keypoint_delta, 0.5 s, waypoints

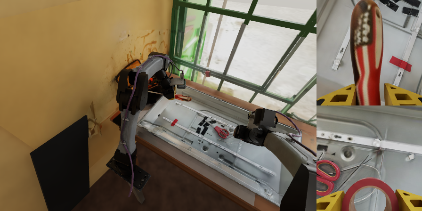R 420 628 367, 21 84 50, 93 -1 -38, 49. L 86 573 580, 50 86 -13, -17 -5 -98, 24. Camera 722, 0 75 66, 100 0 0

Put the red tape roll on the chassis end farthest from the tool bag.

R592503446566493485483494510 L571559477499491485505486434
